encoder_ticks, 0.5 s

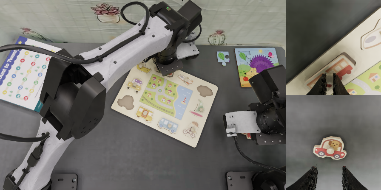R joints 18 68 40 -64 10 -74, 155 -289 64, 1 -17 -98, 100 3 1, 32. L joints -45 143 126 -67 3 22, 355 -49 29, 4 -10 -99, -92 -38 1, 10. Camera 82 33 627, 29 -2 -96, -1 -100 1
2255,2818,2501,1317,2160,1210,32,1540,3670,3478,1281,2081,2302,10

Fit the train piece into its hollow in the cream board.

2255,2817,2500,1318,2161,1210,32,1540,3670,3485,1280,2081,2302,0
